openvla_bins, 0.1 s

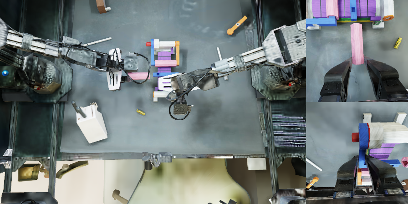R 95 -81 1000, 1 -7 100, -100 1 1, 12. L -93 -103 1004, 50 16 85, 1 98 -19, 24. Camera 1039, -1 -18 -98

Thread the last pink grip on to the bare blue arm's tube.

128 128 128 128 128 128 0 128 128 129 128 129 129 0
